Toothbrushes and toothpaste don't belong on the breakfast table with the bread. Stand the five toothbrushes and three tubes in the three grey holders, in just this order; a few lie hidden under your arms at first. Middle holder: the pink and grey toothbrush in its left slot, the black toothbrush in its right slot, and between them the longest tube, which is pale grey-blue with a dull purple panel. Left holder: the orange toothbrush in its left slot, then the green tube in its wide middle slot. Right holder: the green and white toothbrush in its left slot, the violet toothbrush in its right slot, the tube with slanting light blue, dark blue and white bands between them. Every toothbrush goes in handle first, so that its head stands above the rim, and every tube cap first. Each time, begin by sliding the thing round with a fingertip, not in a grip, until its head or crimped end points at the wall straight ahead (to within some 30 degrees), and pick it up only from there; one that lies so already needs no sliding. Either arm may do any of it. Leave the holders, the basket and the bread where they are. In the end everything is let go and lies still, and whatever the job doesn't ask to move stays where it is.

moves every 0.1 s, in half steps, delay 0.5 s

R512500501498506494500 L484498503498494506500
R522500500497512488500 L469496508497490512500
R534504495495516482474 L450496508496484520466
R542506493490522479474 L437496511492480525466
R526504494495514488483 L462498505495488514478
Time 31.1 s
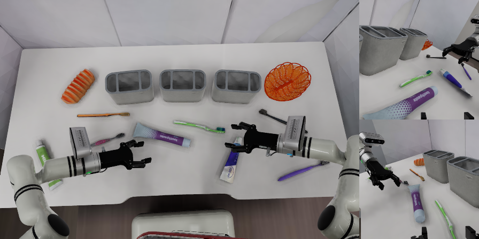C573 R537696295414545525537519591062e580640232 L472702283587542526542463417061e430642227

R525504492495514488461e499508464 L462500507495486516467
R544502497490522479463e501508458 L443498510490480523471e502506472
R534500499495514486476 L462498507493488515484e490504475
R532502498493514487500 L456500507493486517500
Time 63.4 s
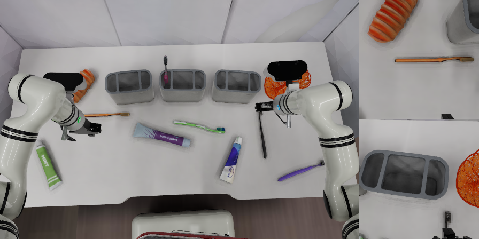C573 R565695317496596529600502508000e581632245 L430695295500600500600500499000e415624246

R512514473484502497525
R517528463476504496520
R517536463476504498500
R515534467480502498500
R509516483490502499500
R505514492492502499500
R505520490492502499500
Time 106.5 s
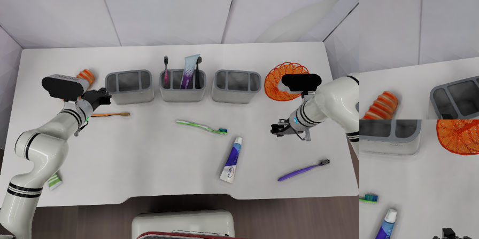C573 R575696295499600501600501502000e595621247 L437688329512573568599500483000e414636222

L468534498480492506500
L470534500482492503500
L474532498484494503500
L480522502488494503500
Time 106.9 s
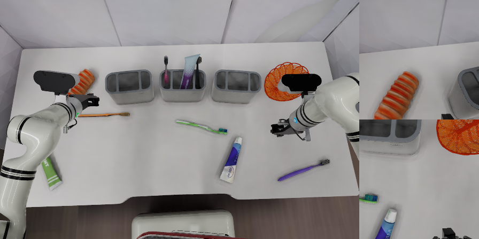C573 R575696295499600501600501502000e595621247 L426695327502583555600503491000e412633229

L488518503490496503500
L490516505492496501500
L494512504494496500500
L494510504496498500500
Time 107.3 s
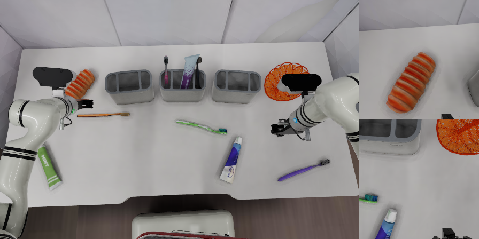C573 R575696295499600501600501502000e595621247 L418704325496591542600506496000e413630237

L496508504496498500500
L496508502496498500500
L498506504496498500500
L496506502
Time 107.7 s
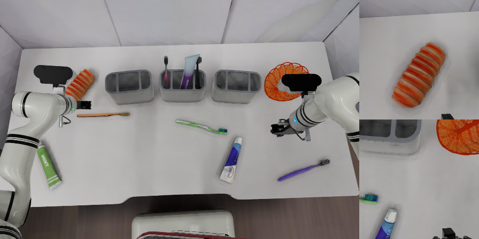C573 R575696295499600501600501502000e595621247 L415708325494593535600507499000e415627243

L496504504498498500500
L498502502
L502498504
L502498504
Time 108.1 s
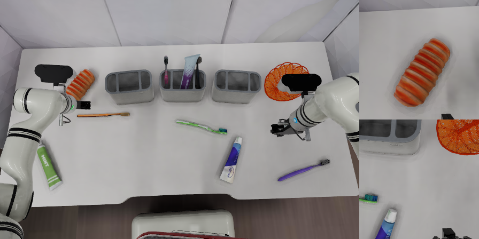C573 R575696295499600501600501502000e595621247 L413711324493595531600508501000e417626246

hold
hold
hold
hold
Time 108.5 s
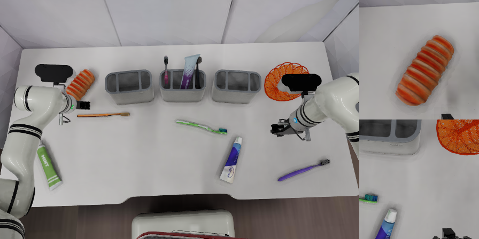C573 R575696295499600501600501502000e595621247 L413712324492595530600508501000e418625247

hold
L500518500
L500534502
L506542500
L508538501
L508526495498502500500
L507514491496502498500
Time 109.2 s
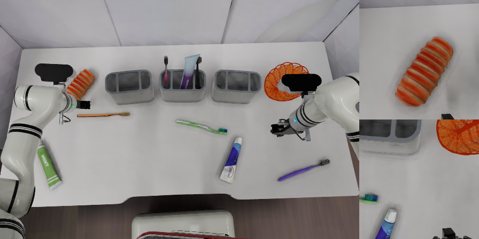C573 R575696295499600501600501502000e595621247 L412713325492595530600508502000e418625248

L506506479492502499500
L504502468488500497500
L503500460484500495500
L501502456482498495500
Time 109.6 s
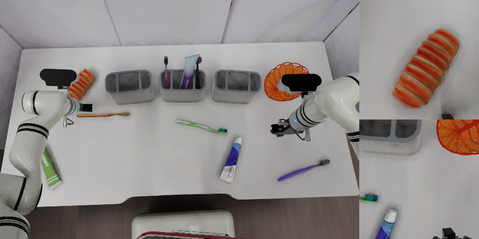C573 R575696295499600501600501502000e595621247 L412719325492595530600508502000e421625249

L504502452482500495500
L508500447482500495500
L514502443482500495500
L517504440482500495500
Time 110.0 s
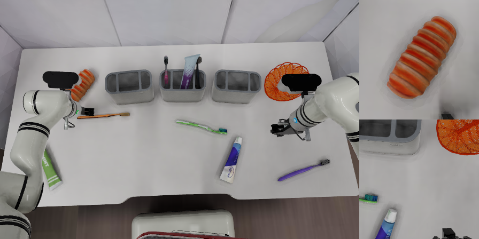C573 R575696295499600501600501502000e595621247 L414721319494597522600506500000e421625250

L521504440486500495500
L528504442488500495500
L531506439492500499500
L536506443
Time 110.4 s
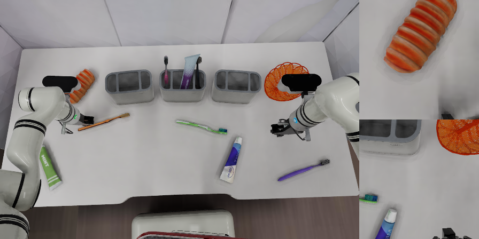C573 R575696295499600501600501502000e595621247 L415721310497599510600503500000e421624250

L542506445
L542506447
L546504452
L549504454
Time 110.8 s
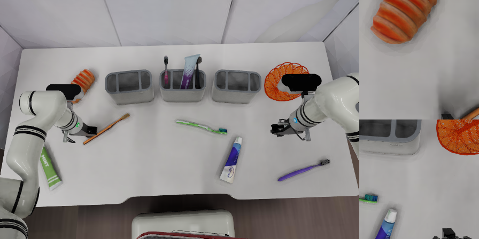C573 R575696295499600501600501502000e595621247 L421721298499600502600501501000e419628245

L551504462e526524474
L556504466
L558502471
L554502476
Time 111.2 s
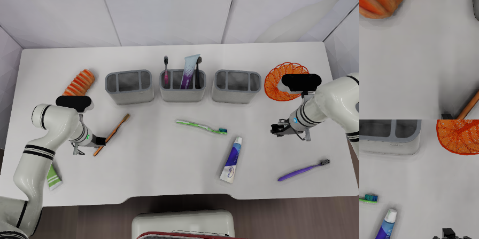C573 R575696295499600501600501502000e595621247 L428721290499600501600501501000e419633238

L547500482
L545500484
L532492496e497494514
L520484504e488486521
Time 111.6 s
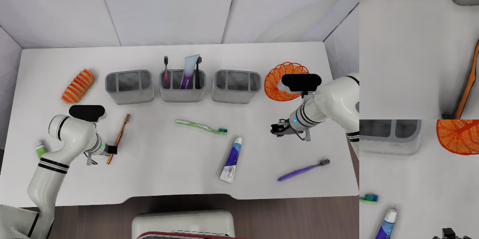C573 R575696295499600501600501502000e595621247 L440721283499600501600501501000e424638232

L501466538500500500521
L496454558500498500521
L500442574502494500522
L504438572500492500509
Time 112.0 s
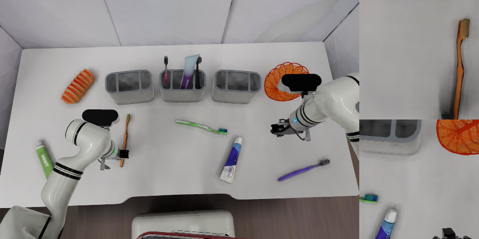C573 R575696295499600501600501502000e595621247 L448721280500600500600500501000e427639232

L503462544500496502505
L501486516
L498500496
hold
